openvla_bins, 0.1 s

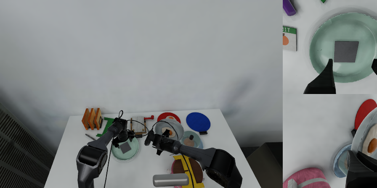R 137 285 893, 26 30 92, 41 -90 18, 6. L -108 311 955, 2 70 71, 86 -38 34, 77. Camera 959, -2 -70 -71

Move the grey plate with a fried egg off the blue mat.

122 134 128 128 126 125 0 128 128 128 128 128 128 198
